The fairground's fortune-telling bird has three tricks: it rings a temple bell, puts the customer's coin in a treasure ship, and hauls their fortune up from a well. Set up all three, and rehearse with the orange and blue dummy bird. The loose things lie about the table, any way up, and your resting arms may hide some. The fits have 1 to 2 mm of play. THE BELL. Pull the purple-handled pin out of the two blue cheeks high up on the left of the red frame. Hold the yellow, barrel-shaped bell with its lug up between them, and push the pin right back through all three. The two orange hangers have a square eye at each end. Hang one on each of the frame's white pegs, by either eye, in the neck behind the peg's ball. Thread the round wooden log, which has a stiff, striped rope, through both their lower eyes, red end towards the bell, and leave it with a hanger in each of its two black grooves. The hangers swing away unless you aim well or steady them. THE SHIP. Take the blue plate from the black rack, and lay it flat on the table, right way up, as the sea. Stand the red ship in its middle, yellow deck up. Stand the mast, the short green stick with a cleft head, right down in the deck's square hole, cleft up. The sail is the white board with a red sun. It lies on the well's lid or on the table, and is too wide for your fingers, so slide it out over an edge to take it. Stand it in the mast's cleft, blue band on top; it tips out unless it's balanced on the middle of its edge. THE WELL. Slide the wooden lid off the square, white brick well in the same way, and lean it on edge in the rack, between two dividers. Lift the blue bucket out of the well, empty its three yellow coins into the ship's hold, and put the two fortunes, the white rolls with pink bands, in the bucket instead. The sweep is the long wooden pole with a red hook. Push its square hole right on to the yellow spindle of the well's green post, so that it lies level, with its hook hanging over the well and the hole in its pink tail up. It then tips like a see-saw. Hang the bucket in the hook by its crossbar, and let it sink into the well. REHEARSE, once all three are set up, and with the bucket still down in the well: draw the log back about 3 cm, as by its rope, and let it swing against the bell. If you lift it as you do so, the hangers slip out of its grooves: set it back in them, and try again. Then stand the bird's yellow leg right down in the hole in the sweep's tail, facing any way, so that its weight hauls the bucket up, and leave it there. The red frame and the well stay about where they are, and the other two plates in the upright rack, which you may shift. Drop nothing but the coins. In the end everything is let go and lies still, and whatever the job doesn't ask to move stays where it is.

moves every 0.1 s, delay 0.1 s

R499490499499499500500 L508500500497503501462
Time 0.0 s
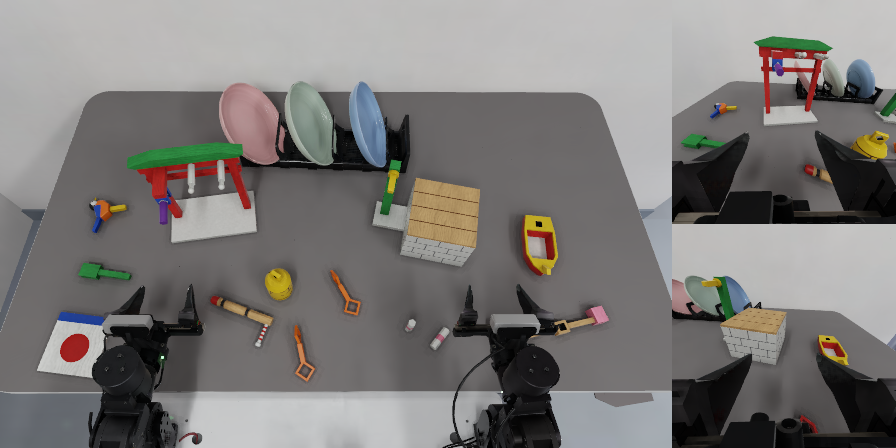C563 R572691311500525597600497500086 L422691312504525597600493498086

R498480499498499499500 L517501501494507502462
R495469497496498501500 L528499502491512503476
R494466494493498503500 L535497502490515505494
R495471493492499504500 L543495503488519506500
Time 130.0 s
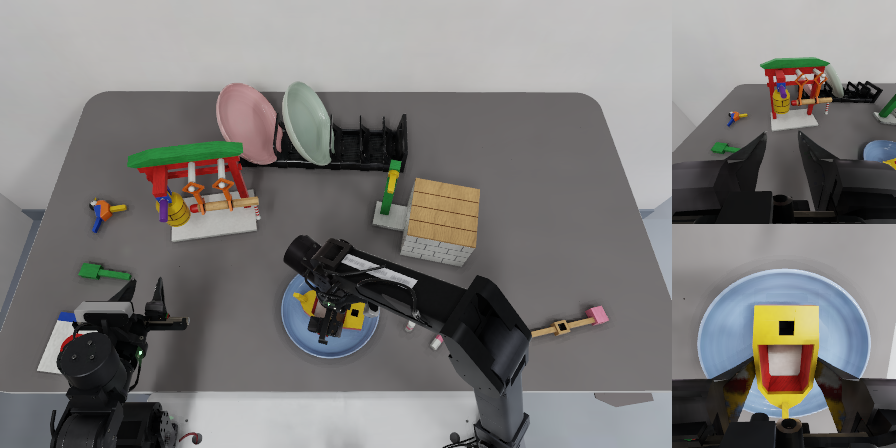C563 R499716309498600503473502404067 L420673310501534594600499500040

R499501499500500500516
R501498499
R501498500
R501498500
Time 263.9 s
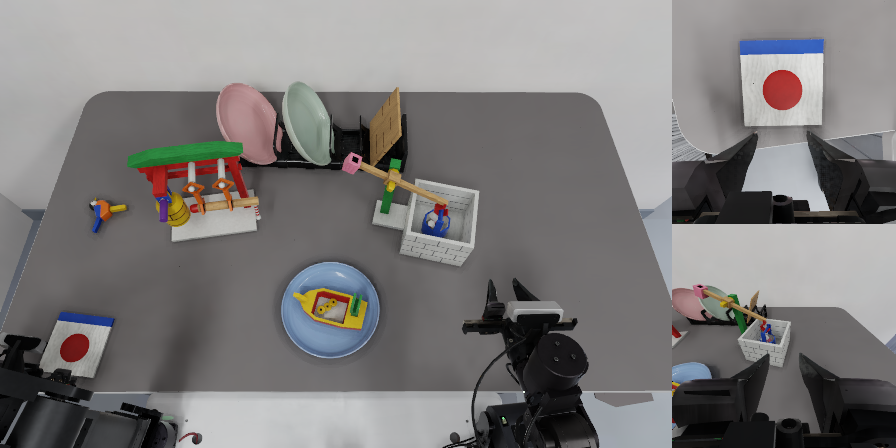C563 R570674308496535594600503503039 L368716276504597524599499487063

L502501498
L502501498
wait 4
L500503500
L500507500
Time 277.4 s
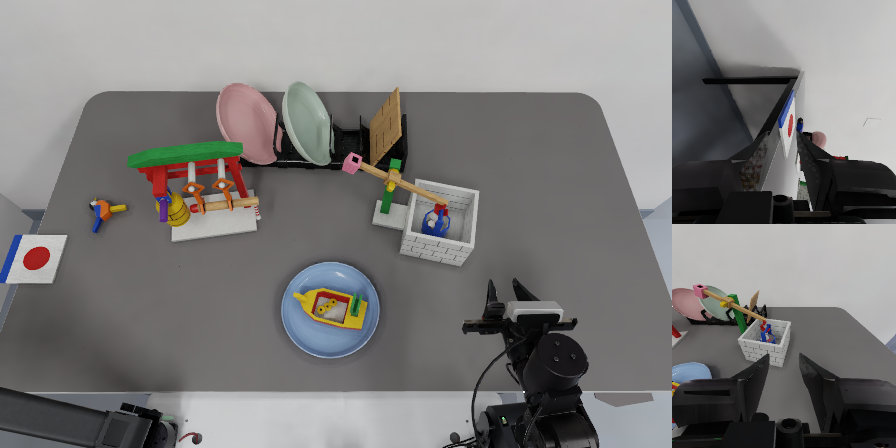C563 R570674308496535594600503503039 L322719318528526592509404525035

L499499507507498497500
L500496506506499498500
L501494505505499498500
L501494503504499498500
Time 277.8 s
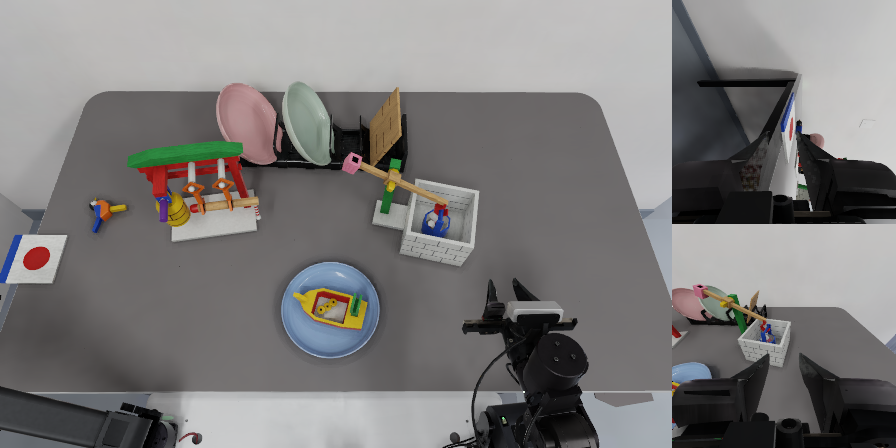C563 R570674308496535594600503503039 L321721319527523594507403522035

L500493503504500499500
L500491503504500500500
L501493503504500499500
L501496502
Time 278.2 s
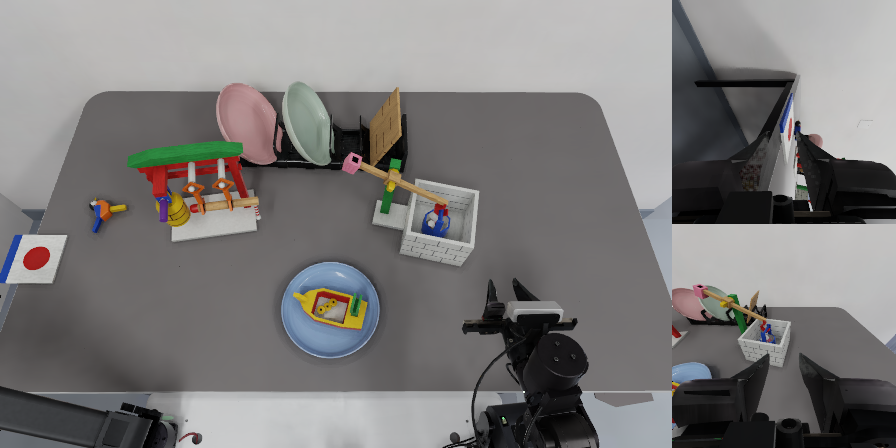C563 R570674308496535594600503503039 L321720319526521594506402520035

L500496501
hold
hold
hold
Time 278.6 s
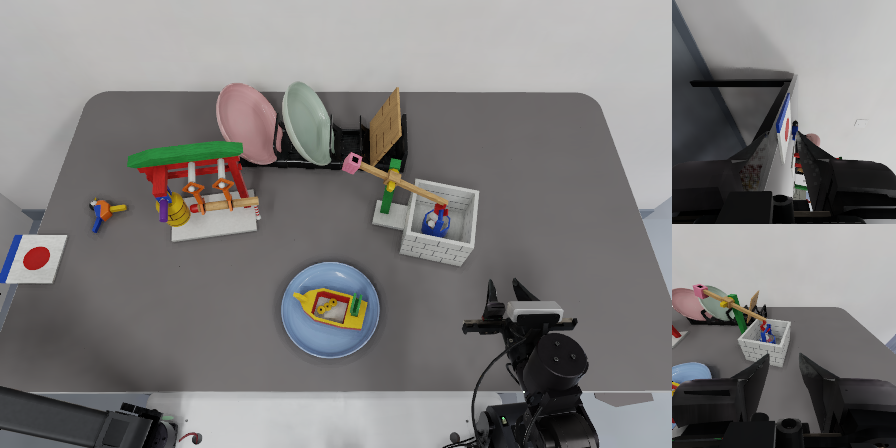C563 R570674308496535594600503503039 L322719320527519594506402519035

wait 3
L502502503
L503502507
L504502513
L504500516
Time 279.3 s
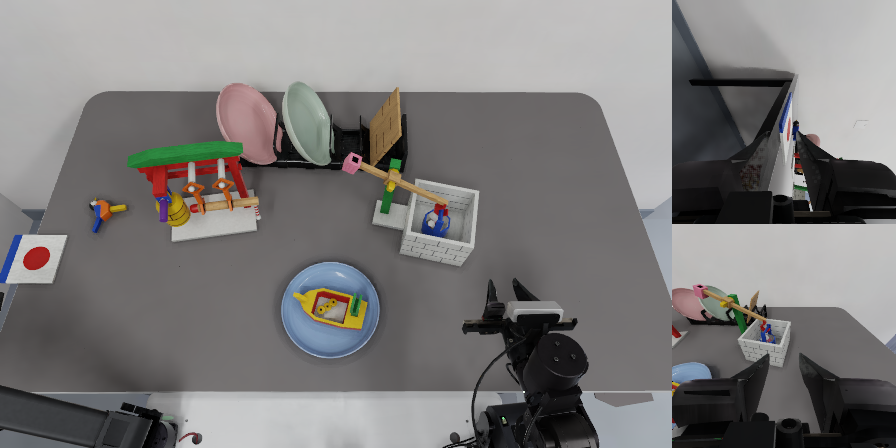C563 R570674308496535594600503503039 L323720321526519595505402519035

L502499512
L501499510
L500499508
L500499509
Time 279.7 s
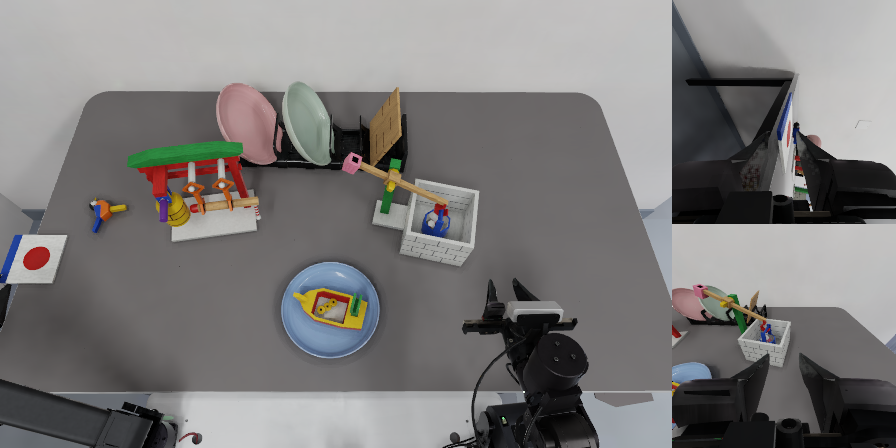C563 R570674308496535594600503503039 L324721325527519594505402518035

L500499508
L501498508500500500481
L500498507500500501481
L500497506500500501490
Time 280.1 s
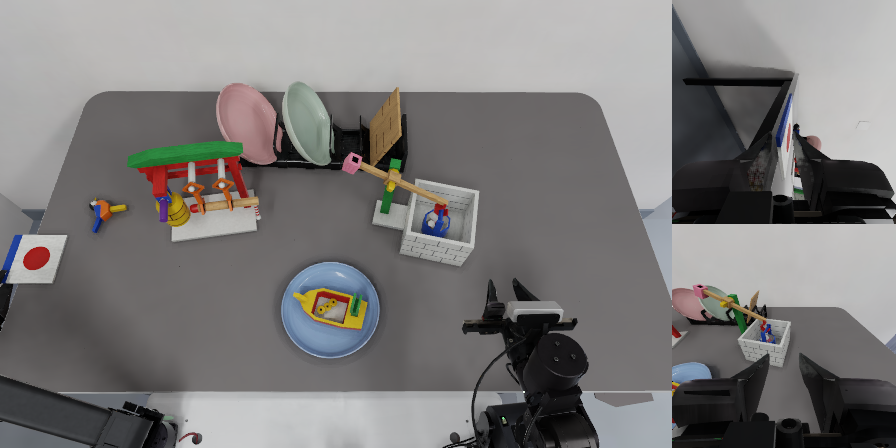C563 R570674308496535594600503503039 L325721328527519594504402518022

L499496504
L499496502
L499497501
L499497501
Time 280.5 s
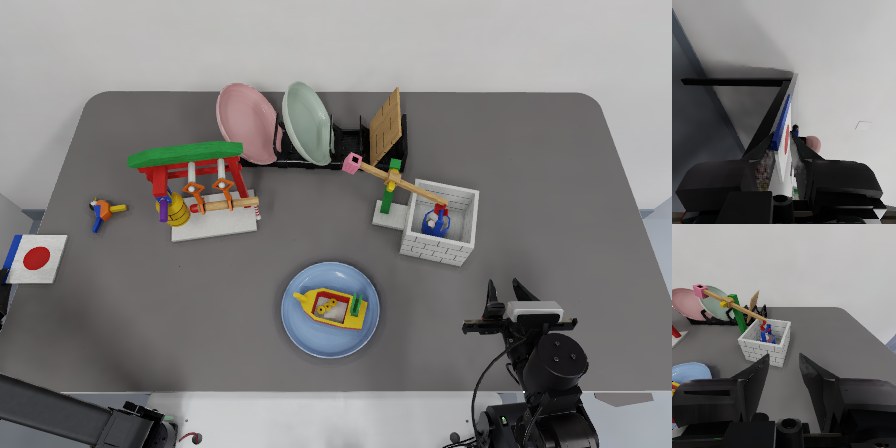C563 R570674308496535594600503503039 L325721329527518594504402518017

L499498501499500501483
L499498501499500501483
L499500501499500502494
L498505500498499502495
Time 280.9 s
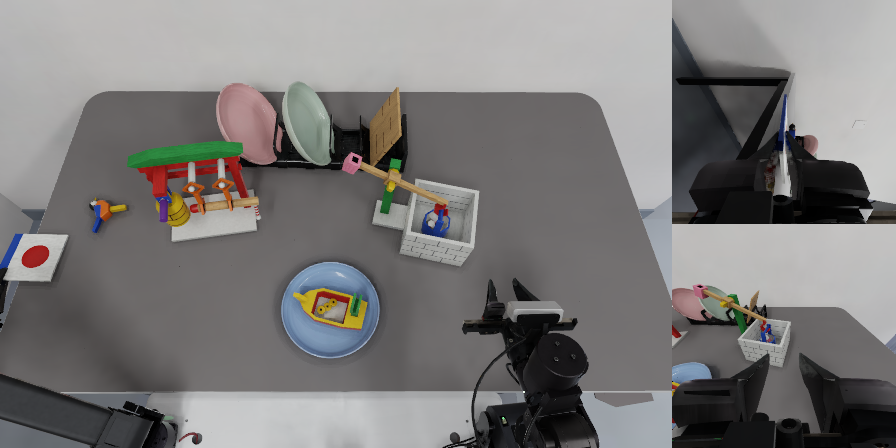C563 R570674308496535594600503503039 L325719330528517595504401516006

L499505500498499502495
L499505500
L498505500
L498505500
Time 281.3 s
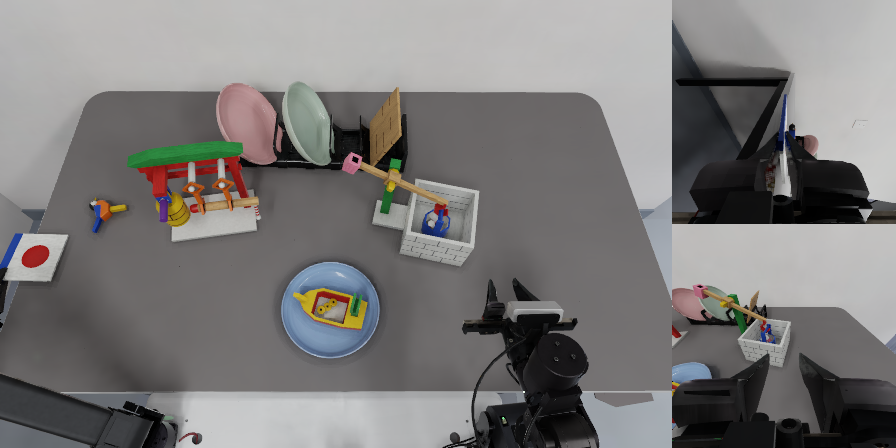C563 R570674308496535594600503503039 L325719330528516595504401516006

L498504500
L498504500
L498504500
L498504500
L498504500
L498504500
L499504500
L499504500
L499504499
L499501499
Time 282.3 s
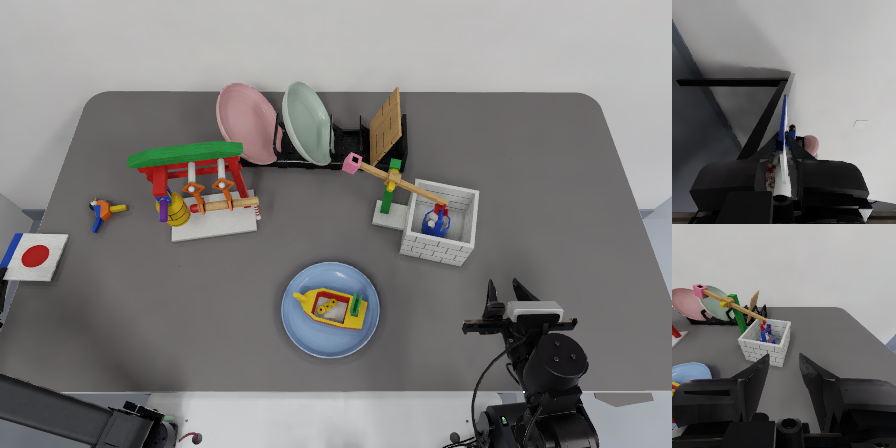C563 R570674308496535594600503503039 L325719330528517595505401516006

L499498499
L499492499
L500487499
L501478499
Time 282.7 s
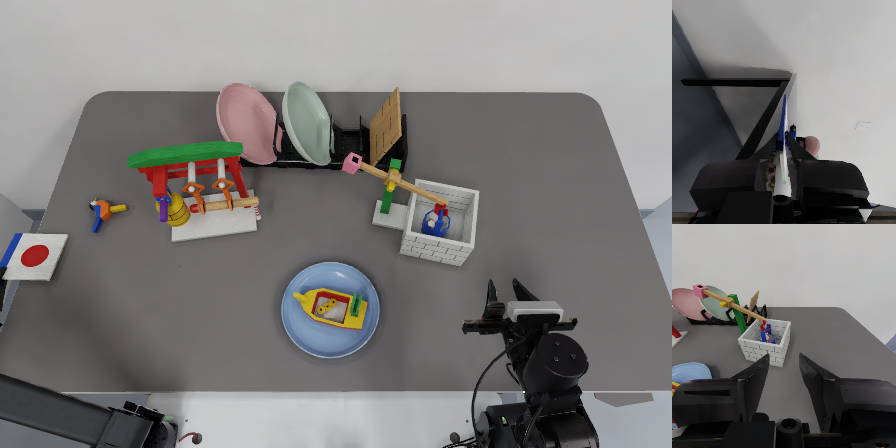C563 R570674308496535594600503503039 L325718330527520594505402519006

L503471498501501500495
L514464496500503500495
L525457495499505500496
L540454492498508501496
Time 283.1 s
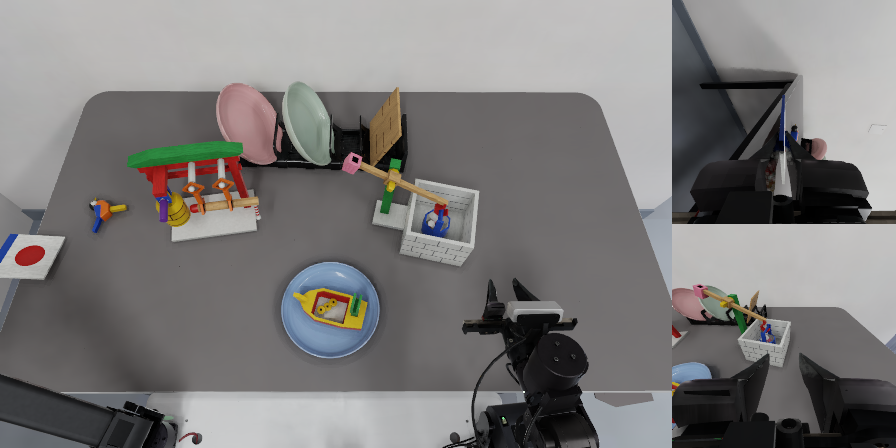C563 R570674308496535594600503503039 L325712328524532592512405530005

L551454491497510501496
L559452489498512502496
L561452489499512503496
L562453488501512502496
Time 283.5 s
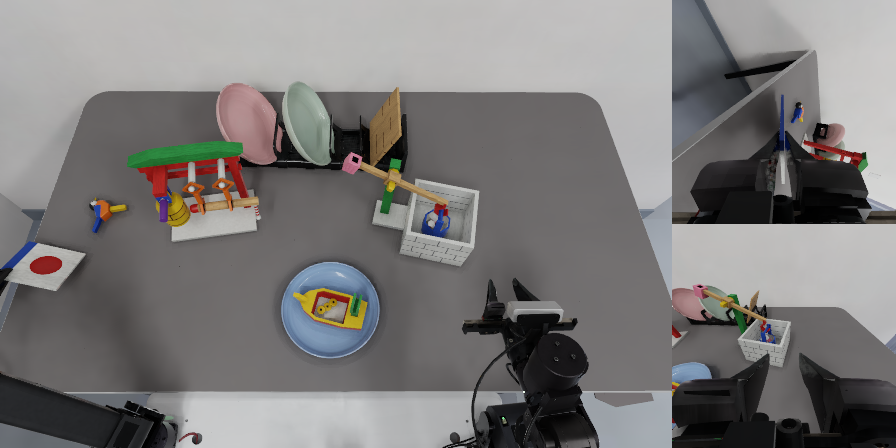C563 R570674308496535594600503503039 L342702322530553579528416546005

L560454489502512502496
L561454490504512503496
L562455491505512504496
L563457492507512505496
